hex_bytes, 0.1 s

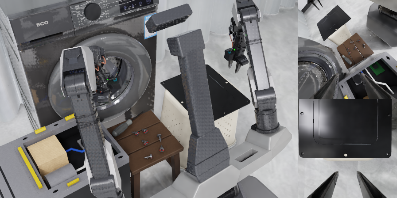R 399 1032 1348, -4 100 5, -55 -7 84, 33. L -149 903 1002, 19 93 33, 0 33 -94, 41. Camera 1467, 0 67 74, 100 0 0

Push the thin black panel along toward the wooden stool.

7FD80380B800800800A438B178D8D08638708F78BC
